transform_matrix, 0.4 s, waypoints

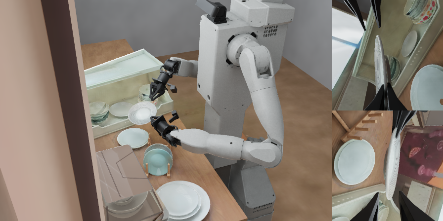R 389 -102 235, 68 46 -57, 46 33 82, 27. L 424 13 188, 19 -98 -8, -39 0 -92, 4. Camera 887 1500 1299, -28 -78 -56, -94 34 0
right matrix: -0.570 0.462 0.679 0.389 0.822 0.332 0.463 -0.102 -0.011 0.822 -0.569 0.235; gripper: 0.027
left matrix: -0.900 -0.392 0.191 0.424 -0.205 -0.005 -0.979 0.013 0.384 -0.920 -0.076 0.188; gripper: 0.004

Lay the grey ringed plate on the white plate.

right matrix: -0.558 0.457 0.693 0.407 0.830 0.315 0.460 -0.090 -0.008 0.832 -0.555 0.213
left matrix: -0.900 -0.391 0.191 0.425 -0.205 -0.006 -0.979 0.014 0.384 -0.920 -0.075 0.189; gripper: 0.000
